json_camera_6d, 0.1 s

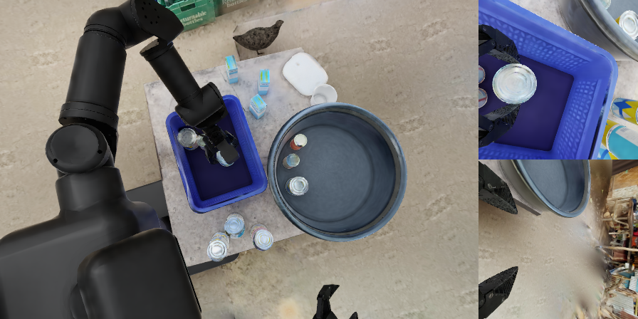R 357 443 863, 68 -35 65, 53 84 -11, 95. L -52 -14 1053, 20 38 90, -79 61 -8, 72. Camera 1113, 1 -12 -99
{"right": {"position": [0.357, 0.443, 0.863], "rotation": [0.505, -0.418, -0.756, 0.531, 0.840, -0.110], "gripper": 0.095}, "left": {"position": [-0.052, -0.014, 1.053], "rotation": [0.578, 0.697, -0.425, -0.791, 0.607, -0.081], "gripper": 0.072}}

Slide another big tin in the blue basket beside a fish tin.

{"right": {"position": [0.357, 0.443, 0.863], "rotation": [0.505, -0.418, -0.756, 0.531, 0.840, -0.110], "gripper": 0.095}, "left": {"position": [-0.050, -0.023, 1.047], "rotation": [0.584, 0.692, -0.424, -0.786, 0.613, -0.081], "gripper": 0.030}}
